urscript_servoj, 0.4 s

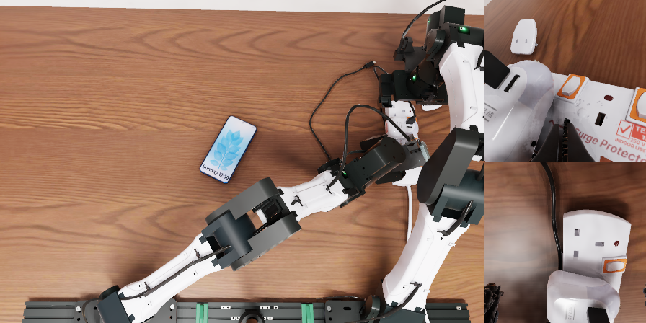R joints -11 130 116 -71 -2 -13, 455 -333 89, 8 1 -100, 3 -100 -1, 90. L joints -61 151 110 14 -6 21, 368 -336 36, 54 -71 -45, -84 -40 -37, 0. Camera 29 37 898, 33 -2 -94, 1 -100 2
servoj([-0.1835, 2.2761, 2.0262, -1.2420, -0.0275, -0.2209]) # right
rq_move(1) # right
servoj([-1.0627, 2.6351, 1.9176, 0.2523, -0.0997, 0.3637]) # left
rq_move(255) # left

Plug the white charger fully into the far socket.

servoj([-0.2102, 2.1380, 1.7526, -1.0557, -0.0386, -0.2243]) # right
servoj([-1.0602, 2.6691, 1.9118, 0.2342, -0.0963, 0.3634]) # left
